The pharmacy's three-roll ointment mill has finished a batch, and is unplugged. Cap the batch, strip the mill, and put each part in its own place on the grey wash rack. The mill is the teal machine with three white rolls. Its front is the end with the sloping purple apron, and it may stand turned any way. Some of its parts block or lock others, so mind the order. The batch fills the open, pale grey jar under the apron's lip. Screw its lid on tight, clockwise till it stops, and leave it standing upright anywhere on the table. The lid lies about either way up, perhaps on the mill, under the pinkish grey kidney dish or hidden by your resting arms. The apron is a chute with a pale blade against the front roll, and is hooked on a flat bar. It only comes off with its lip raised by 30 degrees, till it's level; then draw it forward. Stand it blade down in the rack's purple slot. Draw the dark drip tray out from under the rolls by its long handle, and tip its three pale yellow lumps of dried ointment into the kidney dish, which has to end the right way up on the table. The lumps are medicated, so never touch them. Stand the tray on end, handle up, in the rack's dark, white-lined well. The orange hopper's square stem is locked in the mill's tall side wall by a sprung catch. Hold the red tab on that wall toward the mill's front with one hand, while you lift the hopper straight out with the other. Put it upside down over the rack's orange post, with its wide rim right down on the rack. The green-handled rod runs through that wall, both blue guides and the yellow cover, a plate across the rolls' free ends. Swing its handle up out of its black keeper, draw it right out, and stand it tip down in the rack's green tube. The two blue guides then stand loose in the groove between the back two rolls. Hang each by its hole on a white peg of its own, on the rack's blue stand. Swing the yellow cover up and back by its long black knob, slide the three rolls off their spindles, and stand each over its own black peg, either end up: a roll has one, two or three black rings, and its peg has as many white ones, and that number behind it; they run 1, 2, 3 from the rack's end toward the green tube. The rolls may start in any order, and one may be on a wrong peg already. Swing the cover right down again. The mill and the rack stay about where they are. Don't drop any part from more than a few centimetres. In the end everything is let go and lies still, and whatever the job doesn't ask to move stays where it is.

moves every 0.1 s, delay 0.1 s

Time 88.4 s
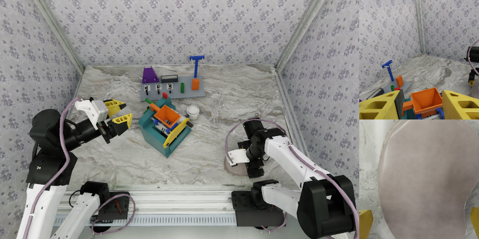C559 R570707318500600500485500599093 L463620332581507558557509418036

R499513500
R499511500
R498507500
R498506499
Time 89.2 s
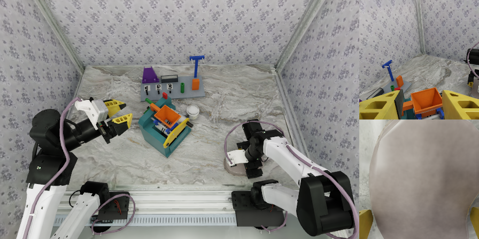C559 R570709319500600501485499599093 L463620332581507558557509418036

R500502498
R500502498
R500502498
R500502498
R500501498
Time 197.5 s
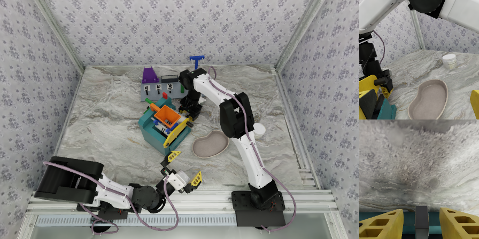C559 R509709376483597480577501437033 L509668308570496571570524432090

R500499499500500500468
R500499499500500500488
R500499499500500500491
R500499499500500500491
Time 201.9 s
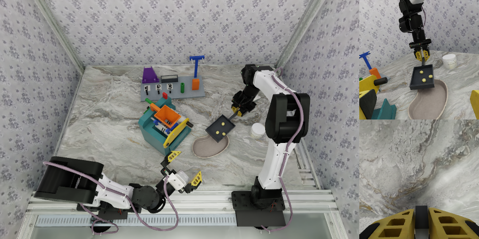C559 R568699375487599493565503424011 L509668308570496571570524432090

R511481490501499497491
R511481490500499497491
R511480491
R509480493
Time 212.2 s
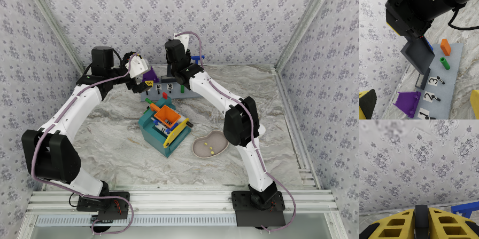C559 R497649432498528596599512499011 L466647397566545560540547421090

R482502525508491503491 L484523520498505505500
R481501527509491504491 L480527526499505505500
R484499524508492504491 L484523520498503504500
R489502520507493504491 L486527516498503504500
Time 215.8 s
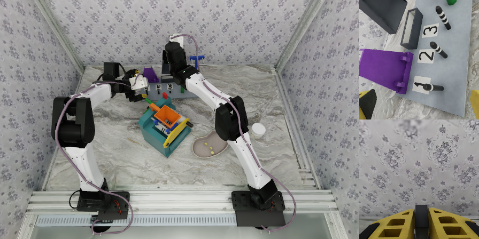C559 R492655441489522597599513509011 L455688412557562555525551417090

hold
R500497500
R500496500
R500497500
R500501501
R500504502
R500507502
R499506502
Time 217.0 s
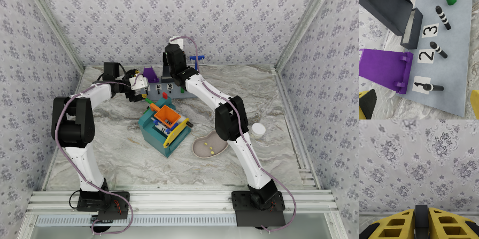C559 R492658440489524596599512508011 L455688412557562555524551417090

R497508504
R497508503
R497508504
R497508504
R497508504
R497508504
R498508504
R498509503
R498510502
R499507501
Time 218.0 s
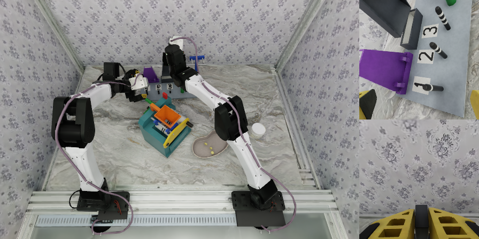C559 R491660441489523597599513508011 L456688412557562555524551417090

R500503501
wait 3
R500502500
R499505500499500499491
R499508501
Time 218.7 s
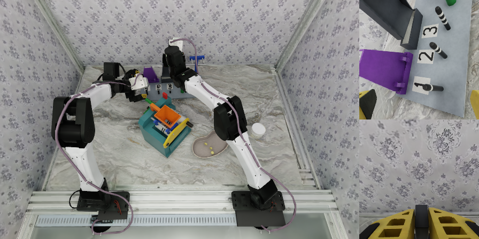C559 R491661441489523597599513508011 L456688412557562555524551417090

R500509501
R500507501
R500505500
R500505500
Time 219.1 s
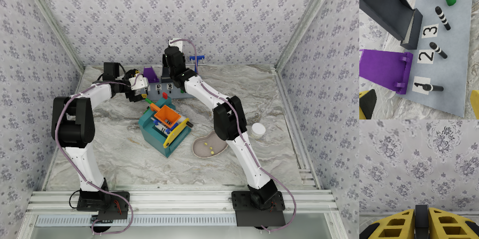C559 R491662441489523597599512508011 L456688412557562555524551417090

R500505500
R500505500
R500505500
R500505500
R500505500
R500505500
R500505500
R500505500
R500504500
R501504501
R500507501
R500510501498500498491
R499511501
R500511501
R499511501
R499511501
R499511501
R499511501
R499511501
R499510501
R500510501
R500510500
R500510500
R500510500
R500510500
R501510500
R501510500
R501510500
R501510500
R500509498
R499509497
R498508496
R497508495
R498508495
R499508496
R500508496
R500508496
R500508496
R500508496
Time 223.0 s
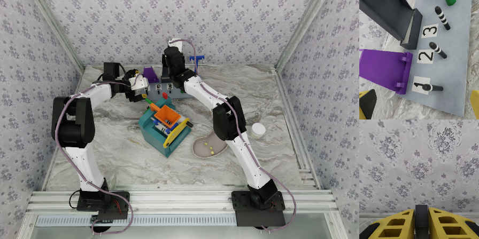C559 R491662442489523597599512508011 L456688412557562555524551417090

R500508497
R501508497
R501508497
R501508497
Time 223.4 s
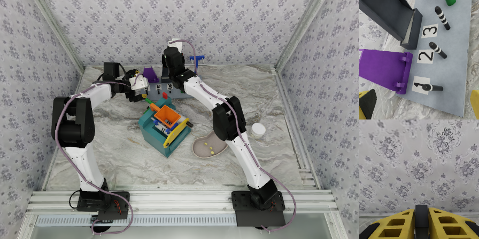C559 R491662441490522597599512507011 L456688412557562555524551417090

R500508497497499499491
R499508497497499499491
R500508497497499499491
R499505496497499499491
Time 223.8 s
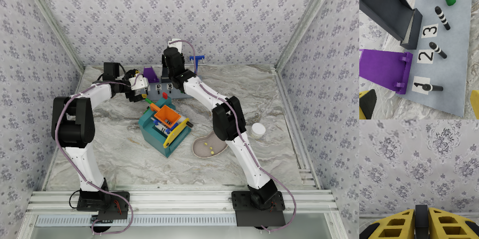C559 R491662441491522597599512507011 L456688412557562555524551417090

R500503496
R500503496497499499491
R500503497497499499491
R500503496497499499491
R500503496497499499491
R500503497497499499491
R500503497497499499491
R500503497497499499491
R500503497497499499491
R500503497497499499491
R500503497497499500491
R500503497
R500503497
R500495498
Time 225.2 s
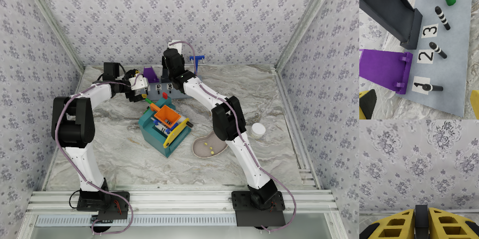C559 R491665441490524596599512507011 L456688412557562555524551417090

R501491498
R500490498
R500491498
R501496500
R501499501
R501500502
R501504503500501499491
R501507503
R501510504
R501510504
R501513505499501499491
R501516506
R501517506
R501515506
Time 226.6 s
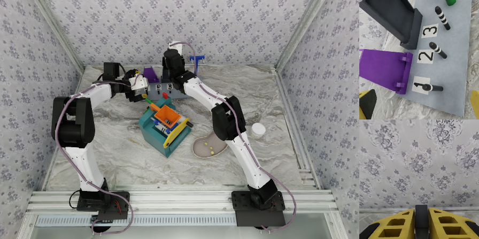C559 R491666441490525596599512508011 L456688412557562555524551417090

R502509505
R502506505
R502505505
R502504505
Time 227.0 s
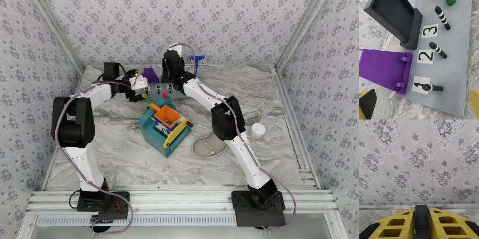C559 R490668441489527596599512508011 L456688412557562555524551417090

R502504505
R502503504
R501502503
R501502503
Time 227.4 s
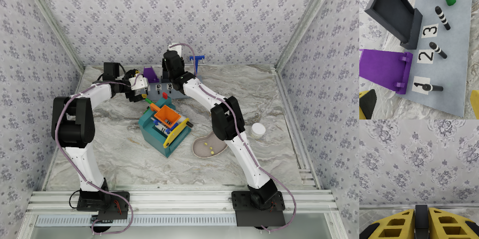C559 R490669442489527596599512508011 L456688412557562554524551417090

R500502503
R500502502
R500502502
R501502502
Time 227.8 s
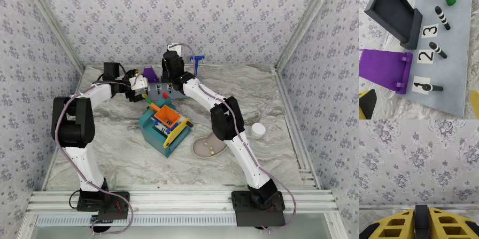C559 R490669442489527596599511508011 L456688412557562554524551417090

R501502502
R502502502
R502502502
R502502502
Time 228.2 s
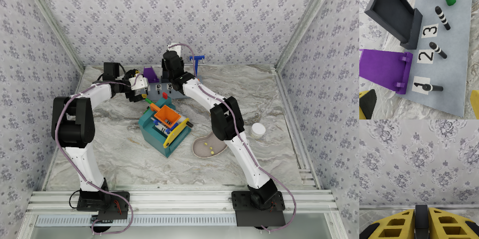C559 R490669442489526596599511508011 L456688412557562554524551417090

R502502501
R498502500500500499491
R495502499500500497491
R494502499500500497491
R494503498500500496491
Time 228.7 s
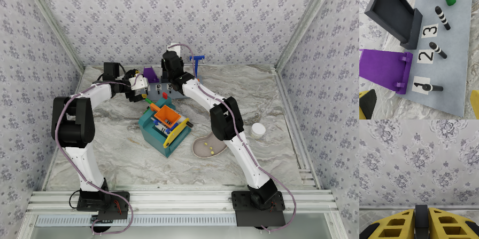C559 R489669442490525596599509508011 L456688412557562554524551417090

R495502498499500496491
R495502498499500496491
R494502498498500496491
R495502498498500496491
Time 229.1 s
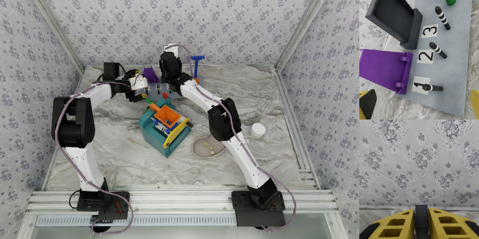C559 R487669442491525597600505508011 L456688412557562554524551417090

R495502498498500496491
R497502497498500497491
R499502497
R500501498
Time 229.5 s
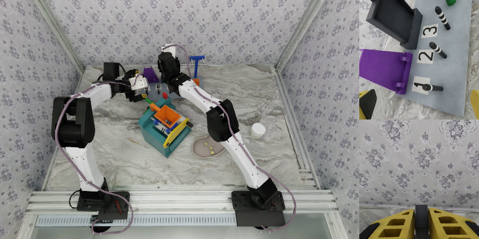C559 R486670442492525597600502508011 L456688412557562554524551417090

R500501498
R500501498
R500501498
R500501498
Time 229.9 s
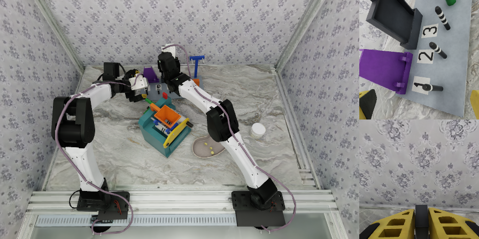C559 R486670442492525597600502508011 L456688412557562554524551417090

R500501498
R500501498
R501501498
R501501498
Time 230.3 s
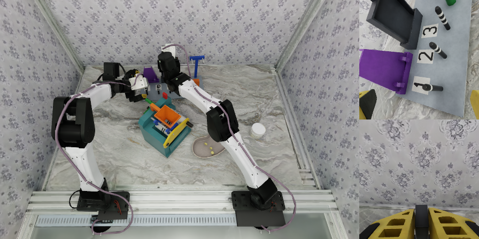C559 R486670442492525596600501508011 L456688412557562554524551417090

R501501498
R501501498
R501501498499500499536
R501501499499500500536
R500498499500500500525
R498484502505499503500
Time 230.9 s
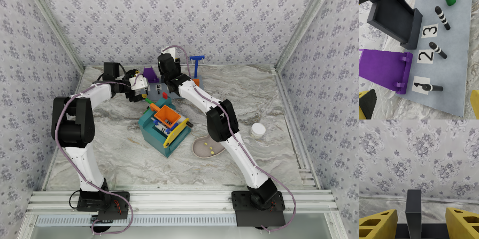C559 R487675441494532595600498507045 L456688412557562554524551417090

R497480503507499504500
R497480503507499504500
R497476500507499504500 L492492490498501500500
R498473496506499504500 L485484479496501499500
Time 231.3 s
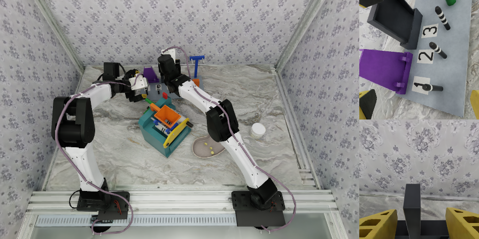C559 R487676441494532595600498507045 L456688412557562554524550417090

R499475495505500503500 L484482478496501499500
R501466493505500504500 L482472473497501498500
R500451492507500505500 L485468470496501498500
R500446489508500506500 L487469463494501498500
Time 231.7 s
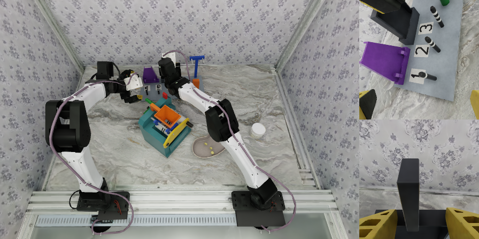C559 R488681440494534594600497507045 L451683407557563552525547415090

R499443488508500506500 L490467461493500497500
R498444486508500506500 L492468460492499496500
R497446485508500506500 L494470460491498496500
R497449484507500506500 L499471460490495495500
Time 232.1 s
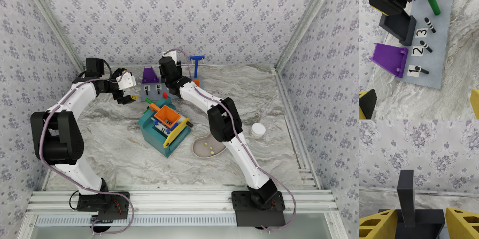C559 R489676437494533594600497507045 L448671396558564550527543414090

R498451484507500506500 L503471459489493494500
R499451484507500506500 L507470459489492493500
R499454488507500506500 L506481471491494495500
R499451484505497505521 L510483471491492495500
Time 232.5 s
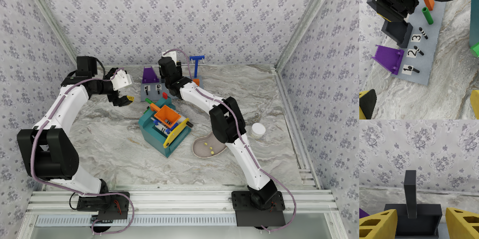C559 R489673433494533594600497508045 L448661387558564550533538414090

R499450479503494503521 L515485469490490495500
R499449473501491502512 L519480465489488494500
R499447468499487501500 L520476463491487494500
R500451465497485499500 L519478464492485494500
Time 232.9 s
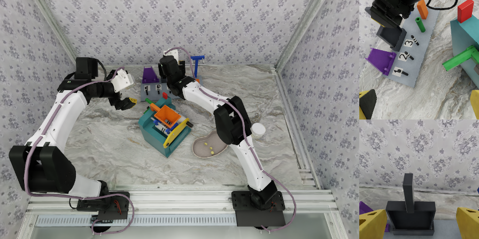C559 R490666428490534593599498511066 L454653377558564550541530414090

R501458463495483497500 L519485465490484494500
R501466462493482496500 L519490465490483494500
R502472460492482495500 L518492466491483494500
R502476460491482494500 L517494466491482495500
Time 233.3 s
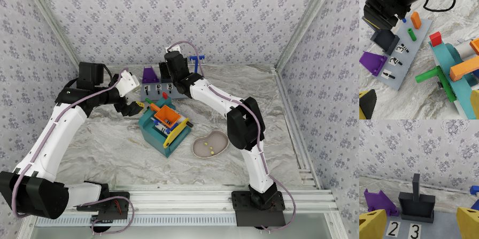C559 R491659420480540590597497523066 L461648366558563551550522416090

R503478459491482494500 L516495467492482495500
R503479458491481494500 L516498468493481495500
R504481457491481495500 L514502468493481495500
R504482456491480495500 L512507469494480495500
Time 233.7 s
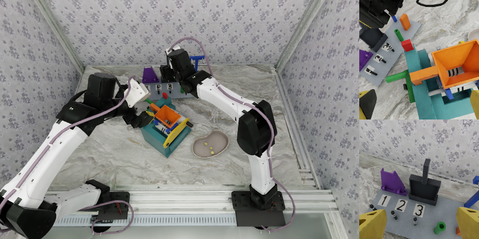C559 R492656409470550582593495537066 L470646352556564552559514420090

R506483455491480494500 L510510472495480495500
R507484458492482495500 L507511477496480495500
R509486454490480494500 L507512487498481495500
R511488449489479493500 L509512495499481495500
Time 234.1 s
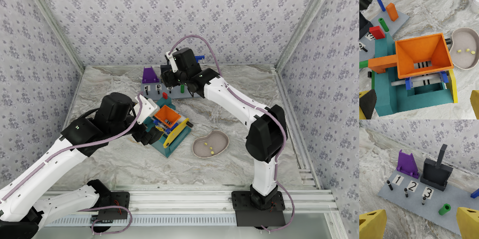C559 R492654397460560569585495553066 L477651338553567552567505426090

R510490459491482495500 L506507503502484495500
R510492458491482495500 L506500515504486495500
R509495459491483496500 L506495523506489495500
R509496461492484496500 L508495524506491495500
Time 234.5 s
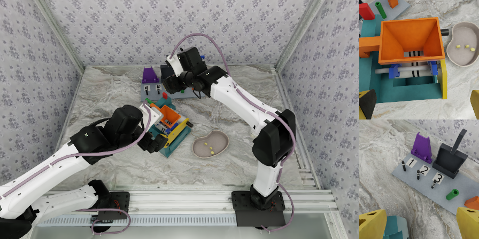C559 R494654387454568557576496565066 L479656336548569554573502432090

R506497464493485497500 L507495520506493496500
R503496469495486498500 L504494516506495497500
R501496473495487498500 L503492514506495497500
R500494477496490499500 L503492513506495497500
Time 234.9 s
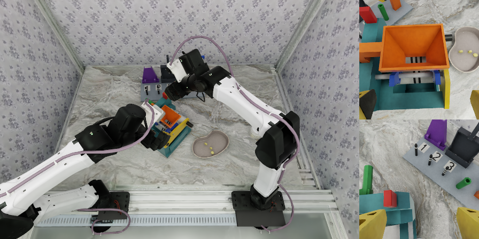C559 R495657380452574547568499573066 L480657338548568555574502433090

R499493483498492500500 L502493512505496497500
R497492489500494501500 L502493512505496498500
R496493493500495502500 L502494510504496498500
R495495495500496502500 L501495508503497499500
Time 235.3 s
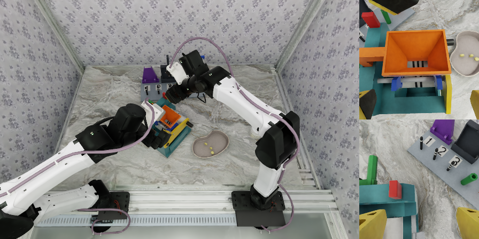C559 R495658379452576544567499575066 L481656340548566558576503435090

R494497497500496502500 L500496505
R494497497500496502500 L500497502
R494497497500496502500
R494497497500496502500
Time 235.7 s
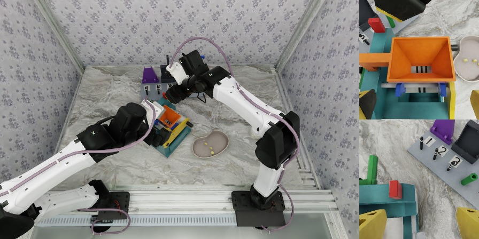C559 R495658379452576544567499575066 L481655341547564560577503436090

R494497497500496502500
R495497498501497501500
R496497499
R497497499
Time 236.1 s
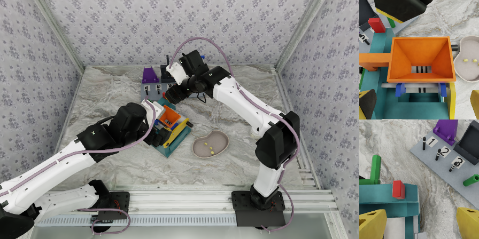C559 R494658378450575543565500576066 L481655341547564560577503436090

R497497500
R497497500
R498498500
R498498500
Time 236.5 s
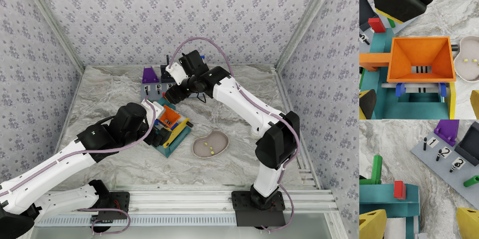C559 R494658378450575543564500577066 L481655341547564560577503436090

R499498501
hold
hold
hold
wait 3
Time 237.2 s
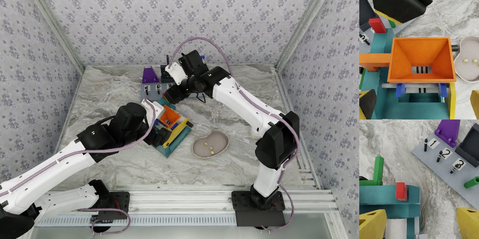C559 R493657378449575543564500577066 L481655341547564560577503436090

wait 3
R499503502 L502503501
R496505503 L503505503
R495507504 L504507505
R494508505 L505506506
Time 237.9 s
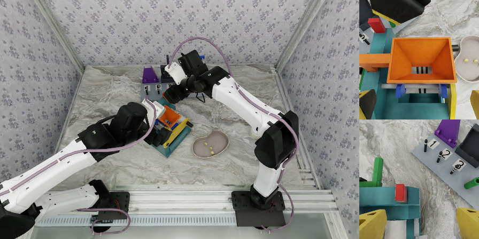C559 R492658379449575543564500577066 L481656342546565560577504437090

R494507505 L506506507
R494506505 L508505508501501497500
R494506505500500501500 L509506508502501497500
R494505505 L509507508502501497500
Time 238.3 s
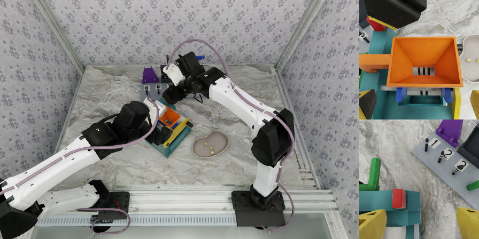C559 R491661380449575542564500577066 L481657344545566560578503437090

R494505505 L509509507502501498500
R493506505 L508512507
R495504503 L506512505
R495504503 L505512505
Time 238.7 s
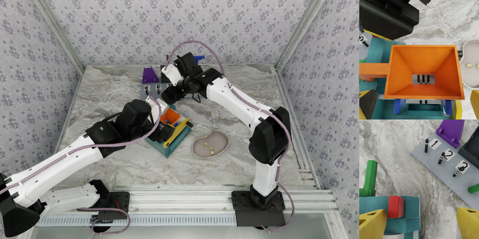C559 R489663382449575542563500577066 L484658346546565561578503438090

R495504503 L506512505
R495503503 L505512504
R494505503 L506513504
R494505503 L505513504
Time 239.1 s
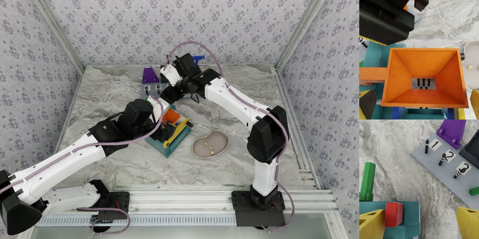C559 R488664383449575542563500577066 L484659347546564561578503438090

R495504502 L505512504500502499500
R497502502 L504512502
L503510501
L503509499
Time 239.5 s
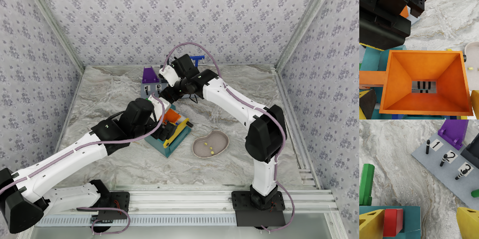C559 R487666383449575542563500578066 L485660348547564561578502438090

L502509499
L502510499
L502508499
L502503500
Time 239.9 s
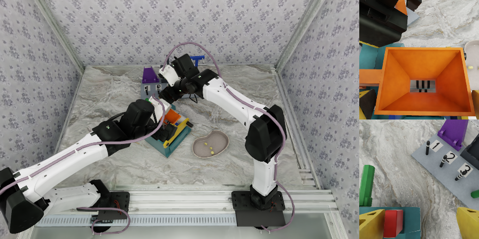C559 R487665383449575542563500578066 L485662348547565560578502437090

hold
hold
hold
hold
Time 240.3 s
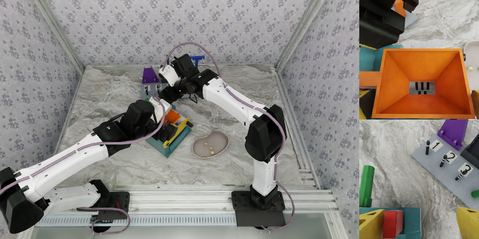C559 R487665383449575542563500577066 L486662348548564560577502437090

hold
R503500503 L500501499500500501460
R505500505 L500501499500500501460
R506501506 L499501499500500501460
